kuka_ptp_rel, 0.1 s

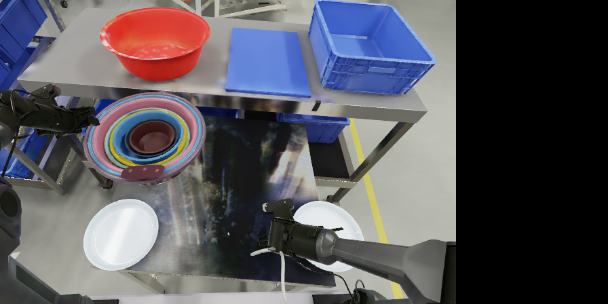R joints 54 87 -38 -32 59 68, 190 -204 41, 28 -36 -89, -5 92 -39, 2. L joints 22 106 -90 -30 53 18, 467 393 173, 56 -19 -81, -19 92 -34, 47. Camera -14 8 701, 60 -4 -80, -1 -100 4

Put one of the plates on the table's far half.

R: PTP_REL {A1 -0.57, A2 0.07, A3 -0.40, A4 -0.20, A5 -0.01, A6 -0.80}
R: GRIP(0.0)
L: GRIP(47.4)
